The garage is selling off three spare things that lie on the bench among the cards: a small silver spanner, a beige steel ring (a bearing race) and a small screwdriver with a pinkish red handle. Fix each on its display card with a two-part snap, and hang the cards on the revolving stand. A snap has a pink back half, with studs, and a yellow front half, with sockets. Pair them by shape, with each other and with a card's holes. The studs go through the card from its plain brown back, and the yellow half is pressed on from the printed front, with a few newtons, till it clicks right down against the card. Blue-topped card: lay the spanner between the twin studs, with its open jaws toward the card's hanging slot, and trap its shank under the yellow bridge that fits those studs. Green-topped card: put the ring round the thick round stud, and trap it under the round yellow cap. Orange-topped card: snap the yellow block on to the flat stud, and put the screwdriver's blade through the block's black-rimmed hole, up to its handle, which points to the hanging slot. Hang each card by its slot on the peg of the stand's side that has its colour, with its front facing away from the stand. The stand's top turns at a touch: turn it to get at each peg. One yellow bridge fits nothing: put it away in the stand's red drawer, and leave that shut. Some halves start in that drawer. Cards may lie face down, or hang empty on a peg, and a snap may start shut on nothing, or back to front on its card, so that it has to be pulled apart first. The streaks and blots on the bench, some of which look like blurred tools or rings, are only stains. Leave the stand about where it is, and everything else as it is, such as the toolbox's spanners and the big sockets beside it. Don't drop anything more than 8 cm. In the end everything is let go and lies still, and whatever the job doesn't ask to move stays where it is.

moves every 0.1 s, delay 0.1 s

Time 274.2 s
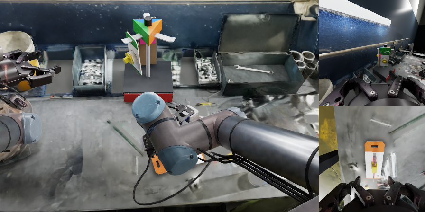C555 R533700346541590512472501596087 L430644390559535573577500437087

R500516501
R500518500
R500519500
R500520500
R500520500
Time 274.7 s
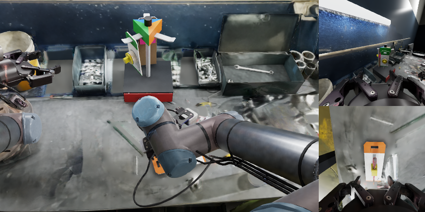C555 R533705346541590512472501596087 L430644390559535573577500437087

R500520501501500501500
R500520501
R500520501
R500519500
R500518500
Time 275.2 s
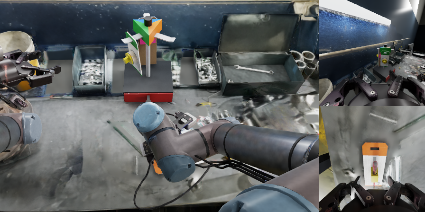C555 R533710346541590512472500596087 L430644390559535573577500437087

R500514500
R500511500
R500508500
R500505500
R500503500
